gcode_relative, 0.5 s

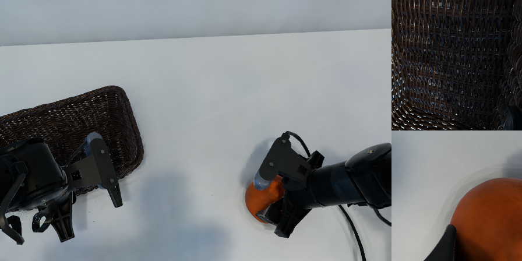R 200 -118 28, 19 41 -89, 85 -53 -7, 82. L 199 257 81, 25 28 -93, -87 -36 -34, 14. Camera 3 4 611, 51 3 -86, -1 -100 -4

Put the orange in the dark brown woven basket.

T1 G91 G1 X-0.2 Y-0.7 Z10.7 A0.0 B-0.1 C0.1 S54.8
T2 G91 G1 X-1.0 Y0.2 Z0.4 A-0.2 B-0.6 C-0.2 S53.2
